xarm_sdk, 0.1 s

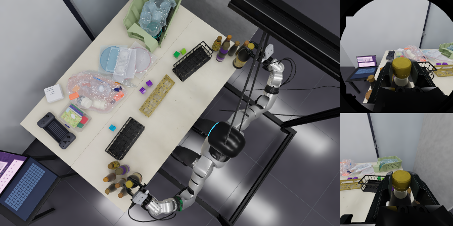R 178 -460 292, 100 -9 -1, -9 -100 0, 33. L 230 402 265, 100 -4 0, -4 -100 1, 32. Camera 157 174 1410, 10 -12 -99, -78 -62 0
right.set_servo_cartesian([177.9, -459.6, 291.5, -170.8, -89.5, -14.2])
right.set_gripper_position(349)
left.set_servo_cartesian([229.7, 401.6, 265.1, 86.1, -89.6, 91.4])
left.set_gripper_position(344)

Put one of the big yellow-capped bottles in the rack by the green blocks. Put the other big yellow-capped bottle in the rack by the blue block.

right.set_servo_cartesian([181.8, -455.5, 292.8, -150.7, -89.5, -34.3])
right.set_gripper_position(0)
left.set_servo_cartesian([232.5, 398.1, 266.7, 102.2, -89.3, 75.5])
left.set_gripper_position(0)
